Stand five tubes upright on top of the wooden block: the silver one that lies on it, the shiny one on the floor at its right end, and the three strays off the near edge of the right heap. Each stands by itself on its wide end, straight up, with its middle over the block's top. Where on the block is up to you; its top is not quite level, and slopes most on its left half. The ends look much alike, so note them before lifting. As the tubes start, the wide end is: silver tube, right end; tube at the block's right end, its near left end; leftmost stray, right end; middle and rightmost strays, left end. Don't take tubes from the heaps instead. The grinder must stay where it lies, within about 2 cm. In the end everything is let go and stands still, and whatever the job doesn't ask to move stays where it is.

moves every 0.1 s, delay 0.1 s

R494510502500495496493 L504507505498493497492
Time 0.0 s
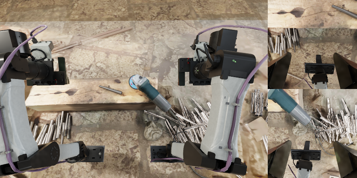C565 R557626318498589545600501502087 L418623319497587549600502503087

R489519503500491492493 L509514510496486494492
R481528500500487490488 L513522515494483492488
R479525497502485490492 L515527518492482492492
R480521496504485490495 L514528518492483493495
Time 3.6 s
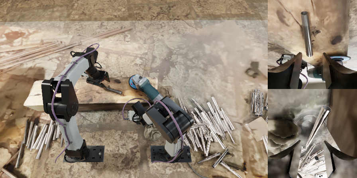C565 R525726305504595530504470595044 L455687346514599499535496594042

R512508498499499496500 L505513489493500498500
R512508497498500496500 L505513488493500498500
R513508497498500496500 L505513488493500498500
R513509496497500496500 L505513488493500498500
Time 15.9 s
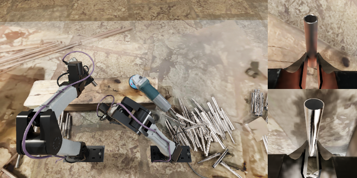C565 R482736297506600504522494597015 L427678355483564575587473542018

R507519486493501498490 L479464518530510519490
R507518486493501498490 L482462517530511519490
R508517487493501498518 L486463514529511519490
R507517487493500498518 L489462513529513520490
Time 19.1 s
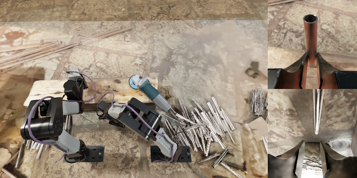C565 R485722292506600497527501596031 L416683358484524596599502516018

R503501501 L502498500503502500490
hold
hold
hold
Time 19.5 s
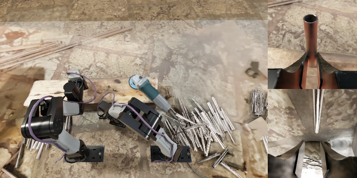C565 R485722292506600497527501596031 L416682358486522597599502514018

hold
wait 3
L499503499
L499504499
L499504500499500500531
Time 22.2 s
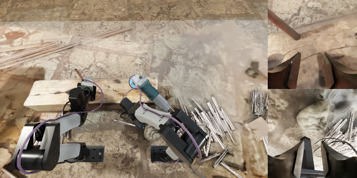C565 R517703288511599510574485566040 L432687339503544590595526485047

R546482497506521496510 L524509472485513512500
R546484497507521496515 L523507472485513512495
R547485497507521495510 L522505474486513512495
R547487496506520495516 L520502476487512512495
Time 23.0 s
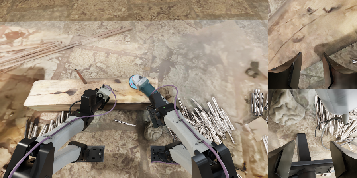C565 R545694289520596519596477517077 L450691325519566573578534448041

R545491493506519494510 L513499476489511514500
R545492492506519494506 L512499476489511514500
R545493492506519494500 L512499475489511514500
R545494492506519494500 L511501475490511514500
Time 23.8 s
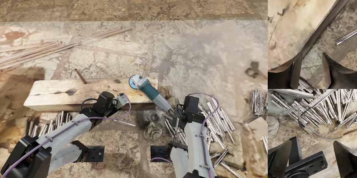C565 R573690281536592515588472461086 L465693312524582551551534421041

R545494497510517492500 L505509477489510516500
R544494496510516492500 L506510478489511517500
R544493496511516492500 L505510479490511517500
R545493495511516493500 L505512481490511517500
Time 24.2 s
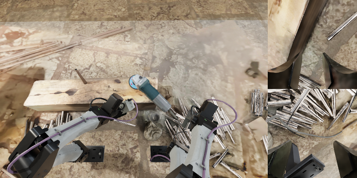C565 R586689275544589510573471438086 L471698307521589539536530412041

R544494494511516493500 L504512482490511517500
R544494494511515493500 L503514483490511518500
R546493494512514492500 L503515483490512518500
R548491493512515491500 L502517484490513518500
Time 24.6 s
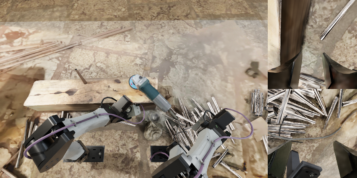C565 R596690267548588504555474421086 L476703303516595528522525406041

R551489491513515490500 L501519484490513519500
R544487498511509490500 L497514486492510516500
R547485497511509488500 L497514486492511516500
R550484494512510488500 L496516486491512517500
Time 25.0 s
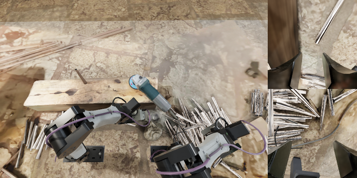C565 R604690260551586500538478410086 L480710301509598520508519402041

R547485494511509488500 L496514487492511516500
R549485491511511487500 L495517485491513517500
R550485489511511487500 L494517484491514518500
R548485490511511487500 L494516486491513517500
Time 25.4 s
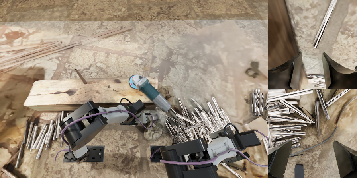C565 R613691253553585498522483404086 L484717300502599513495514401041

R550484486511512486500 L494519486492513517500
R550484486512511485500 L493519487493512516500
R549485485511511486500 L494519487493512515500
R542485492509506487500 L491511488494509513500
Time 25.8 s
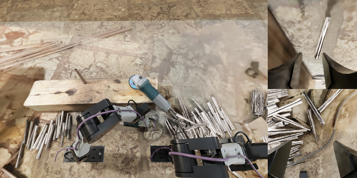C565 R620691247556583495507490401086 L487724298496600509484508402041

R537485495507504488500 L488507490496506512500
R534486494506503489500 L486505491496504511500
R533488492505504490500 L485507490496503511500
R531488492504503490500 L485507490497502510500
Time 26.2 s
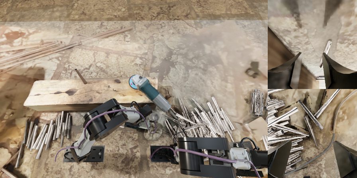C565 R625691242558581494498495400086 L487729297492599506478504402041

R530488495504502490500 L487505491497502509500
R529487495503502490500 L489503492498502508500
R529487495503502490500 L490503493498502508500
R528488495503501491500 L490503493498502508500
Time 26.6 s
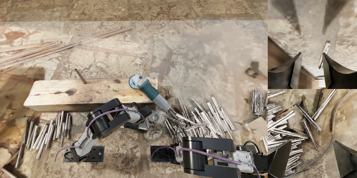C565 R626691239559581493493497400086 L486731296490599505478503403041

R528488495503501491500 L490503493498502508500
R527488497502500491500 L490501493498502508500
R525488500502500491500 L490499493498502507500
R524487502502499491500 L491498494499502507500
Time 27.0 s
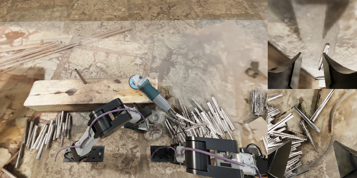C565 R628691237559580493491498400086 L486733296489599505478502403041

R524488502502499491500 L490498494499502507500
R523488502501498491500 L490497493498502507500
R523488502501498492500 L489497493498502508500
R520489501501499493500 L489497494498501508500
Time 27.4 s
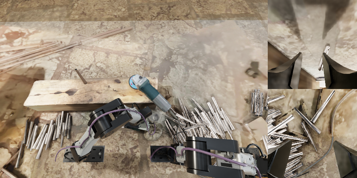C565 R630690238561579493491499400086 L487733296490599505477502403041

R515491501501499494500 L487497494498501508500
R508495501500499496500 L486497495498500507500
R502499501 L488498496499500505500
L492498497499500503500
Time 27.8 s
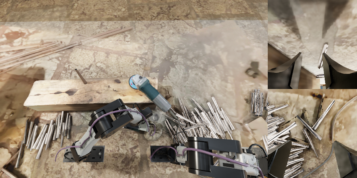C565 R634688238565575495492500400086 L485732295485599504476500403041

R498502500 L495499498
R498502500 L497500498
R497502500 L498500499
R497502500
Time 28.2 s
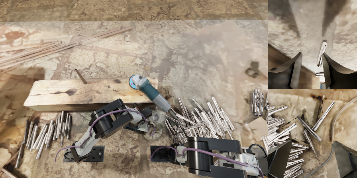C565 R634688238566575494492500400086 L484732295483599503476499403041

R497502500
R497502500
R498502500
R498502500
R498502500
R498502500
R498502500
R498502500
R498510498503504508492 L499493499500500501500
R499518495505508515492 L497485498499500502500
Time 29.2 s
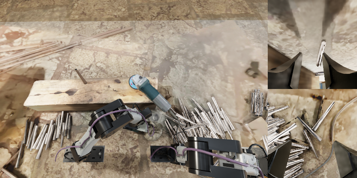C565 R634688238565576495491500400084 L483732294483598503476499403041

R504524492507512520487 L496479499499501501500
R508523488508515522491 L497473501
R511523486508516522487 L494472504501501497500
R510525485508517524491 L490475505501501496500
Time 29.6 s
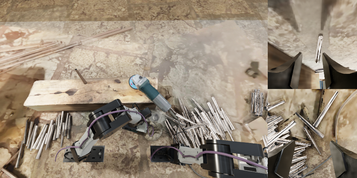C565 R639696236548587496482505402068 L482728293482598502474498403041

R508527485508517525487 L481481504501501497500
R505528486508518526491 L478486505501501497500
R501529487508518526487 L479490506502501496500
R498530488508518527491 L483493510504501494500
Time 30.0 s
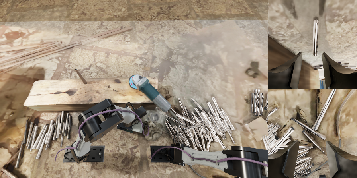C565 R647705231530595497466508406052 L471724292480598500474495404041

R495532489508518527487 L487499512507500492500
R493534490508519528491 L489504513508499492500
R491537492508520527495 L495512512507499493500
R489536494508519526500 L502516513506499494500
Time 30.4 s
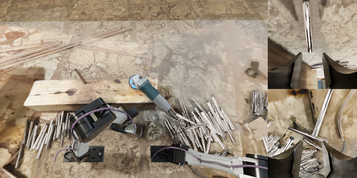C565 R654717226511599500450506414039 L463726291481598500475496403041

R483525498507515521500 L509513513506499494500
R481520500505511517500 L506512509504499496500
R481516501504508513500 L503509506503499498500
R487517501503506510500 L502508505
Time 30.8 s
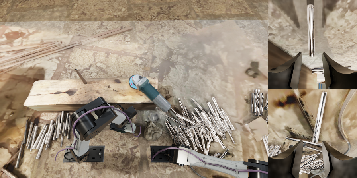C565 R654725224500600503440502420039 L464729292484599503475499403041

R487518501503505509500 L501507504502500499500
R487516501503504508500 L501506504
R489513500502504508500 L501505504501499500500
R491511500502503507500 L501505504
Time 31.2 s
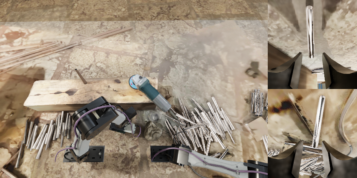C565 R653730224497600504439501421039 L463730292484599503475499403041

R492510500502503506500 L501505504
R489510501502503507500 L502504505
R489511500502503507500 L502504505
R490509500502503506500 L503504505
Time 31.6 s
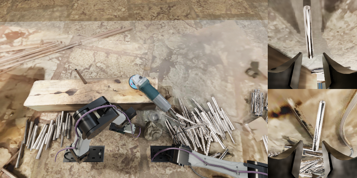C565 R654733223497600504438501421039 L463730292483599502475498403041

R489507501502503506500 L502504505
R489504501502503506500 L502504505
R489504502502503506500 L502504505
R490504502502503506500 L502503504
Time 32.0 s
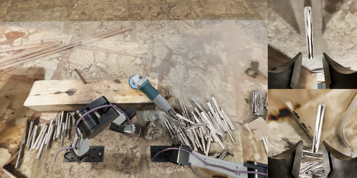C565 R654734223497600504438501422039 L463731292483599503476498403041

R490504502502503506500 L502501503
R489503502502502506500 L502500502
R489501502502501505500
R492499502501501504500
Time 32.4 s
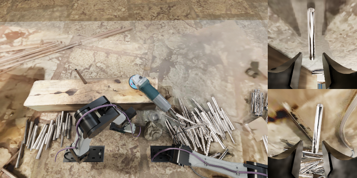C565 R652735223493600505436500423039 L463731293484599504476500403041

R496498502
R499499501
hold
hold
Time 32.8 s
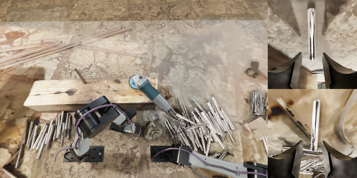C565 R651734223491599506435499424039 L463731293484599504476500403041

hold
hold
R499505501500500498500 L500505504
R499510502499500496500 L500509508502500498500
R494514503499500497500 L498513508
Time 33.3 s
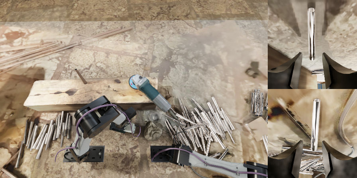C565 R650736224490599506435499424039 L462733293483599503477499403041

R493512504499500498500 L499513507502500498500
R503508501499500496500 L498513503500502500500
R508508499499500494500 L497513499
R509510498499500495500 L499511500
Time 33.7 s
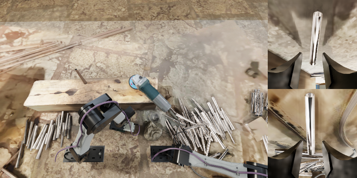C565 R647740225489599507435498424039 L461737294484599503479500402041

R506514499499500496500 L501508502
R503516501 L502507502
R503515501 L502506502
R503512500 L501505501
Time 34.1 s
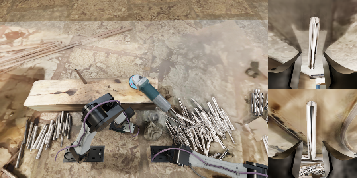C565 R647742225490599507435498424039 L461739294484599504479500402041

R503512500 L501505501
R503512500 L501505500499502500500
R502512501499500498500 L500506500
R503511500 L501505499
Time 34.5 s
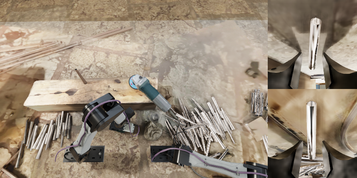C565 R647742225490599507435498424039 L461739294483598504478501402041

R503510500 L501505499
R503510499499500498461 L501505499498502500460
R503510499499500498461 L501505499498502500460
R501509498498499499482 L501505497498502499479
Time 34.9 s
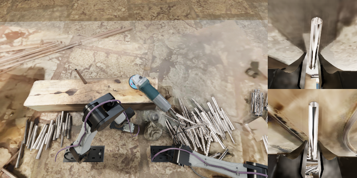C565 R648742225491599508435500424015 L460739295482598505478501402015

R501509498498499499486 L501504497498502499486
R500509497498499499486 L501504497498502499486
R500509497498500499486 L502504497498502499486
R498501497499499500490 L499499495497502500490
R496493498499499502490 L497494493496502501490
R501486496499499501490 L499487495497502500490
R507479493498499499490 L501480497498502499490
R504468498500496499490 L500476496497502500490
R500456504502493499490 L498474495497502500490
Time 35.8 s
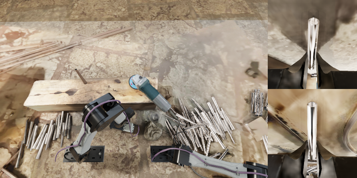C565 R649742225492599508435500424015 L461737295482598506478501402015

R492449516505490500490 L498476494497501500490
R487441526506487500490 L497477493497500500490
R493442524505488499490 L497481493
R495441530507487497490 L498480496499498498490
